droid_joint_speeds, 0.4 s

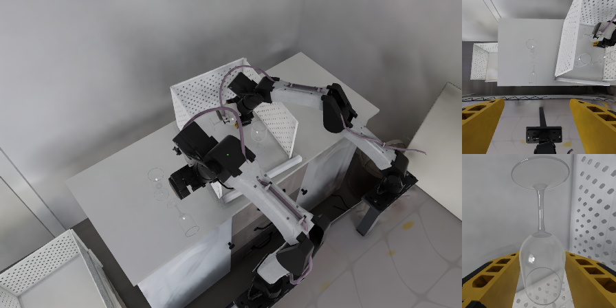R joints 24 150 137 -47 4 -59, 572 -34 92, 48 16 -86, 87 -17 46, 57. L joints 12 76 99 -83 7 11, 278 320 362, 50 -1 -86, -1 -100 1, 94. Camera -193 575 1169, 47 -37 -80, -61 -79 0

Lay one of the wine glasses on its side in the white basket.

[-0.01, 0.13, 0.09, 0.04, -0.01, -0.01, 0.44, 0.00, 0.00, 0.00, 0.00, 0.00, 0.00, 0.00]
